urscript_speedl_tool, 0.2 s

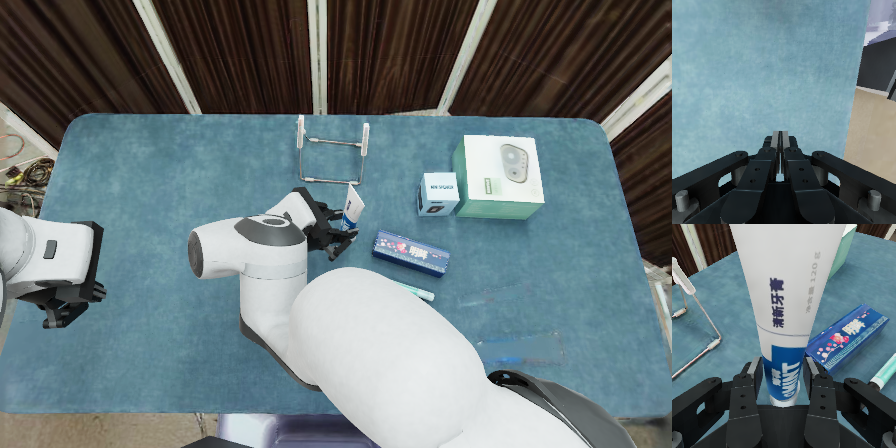R 26 750 305, 68 61 40, 52 -3 -85, 37. L -354 587 128, 0 100 -1, 6 -1 -100, 1. Camera 853, 1 93 38, 100 -1 0

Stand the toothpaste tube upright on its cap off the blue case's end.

speedl(in_tool([0.000, 0.000, 0.000, 0.00, 0.00, 0.00]), a=5) # right
rq_move(255) # right
speedl(in_tool([0.000, 0.000, 0.000, 0.00, 0.00, 0.00]), a=5) # left
rq_move(255) # left
